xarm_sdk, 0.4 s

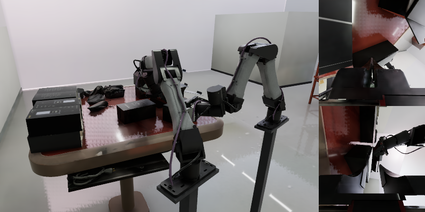R 278 38 96, 94 30 -15, 14 5 99, 40. L 407 19 69, -1 -49 -87, 13 -87 48, 0. Camera -371 769 469, 70 -62 -36, -67 -74 -1
right.set_servo_cartesian([278.4, 38.5, 96.4, 98.7, 0.2, 107.8])
right.set_gripper_position(392)
left.set_servo_cartesian([407.3, 19.1, 69.3, 151.2, 4.0, 6.6])
left.set_gripper_position(0)

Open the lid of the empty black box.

right.set_servo_cartesian([279.6, 38.6, 98.4, 98.5, 0.6, 107.9])
right.set_gripper_position(391)
